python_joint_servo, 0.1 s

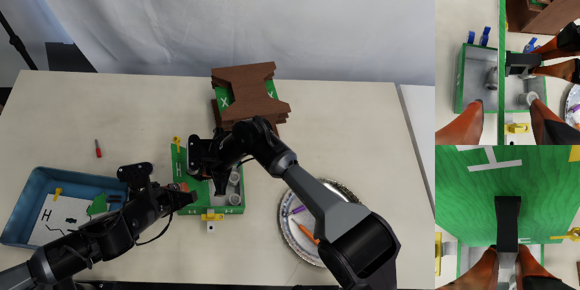R joints 32 107 -86 23 62 -67, 298 8 181, 3 40 -92, 100 6 6, 14. L joints -58 67 -48 27 40 -82, 228 76 231, 60 -32 -73, 3 -91 42, 36. Camera 7 -12 878, 46 -1 -89, 3 -100 2
right.servo_j([0.550, 1.864, -1.506, 0.397, 1.090, -1.173])
right.gripper.move(0.014)
left.servo_j([-1.015, 1.174, -0.839, 0.470, 0.694, -1.429])
left.gripper.move(0.036)

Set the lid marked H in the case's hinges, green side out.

right.gripper.move(0.000)
left.servo_j([-1.000, 1.199, -0.818, 0.481, 0.660, -1.428])
